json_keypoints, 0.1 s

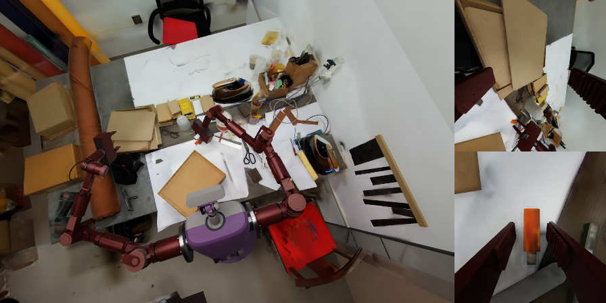R 586 2 29, -20 43 -88, 90 43 0, 37. L 662 466 267, 62 -17 -76, 73 -23 65, 92. Camera 139 -80 1417, 22 -7 -97, -29 -96 0
{"right": {"points": [610.6, -49.7, 134.3, 560.6, -10.4, 28.6, 612.4, 14.2, 28.8]}, "left": {"points": [587.0, 486.3, 358.7, 702.6, 453.4, 303.3, 621.4, 479.4, 231.1]}}

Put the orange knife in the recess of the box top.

{"right": {"points": [610.2, -48.6, 131.7, 563.4, -8.0, 25.9, 609.0, 13.6, 26.0]}, "left": {"points": [587.2, 486.6, 358.9, 702.7, 453.3, 303.5, 621.4, 479.6, 231.2]}}
